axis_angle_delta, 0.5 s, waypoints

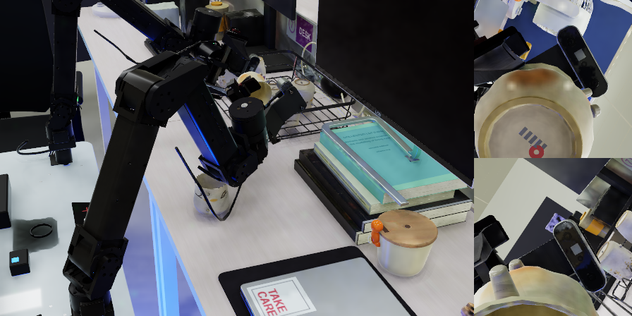R 397 14 195, 38 90 21, 54 -3 -84, 61. L 380 84 203, 21 -97 -10, 43 0 90, 87. Camera -10 -1026 674, 29 82 -50, 94 -33 0

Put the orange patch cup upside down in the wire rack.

right position: 0.0 0.0 0.0; rotation: -0.05 0.10 0.99 0.3; gripper: 4.7
left position: 1.8 -4.0 -0.8; rotation: -0.38 0.80 0.47 0.5; gripper: 8.4
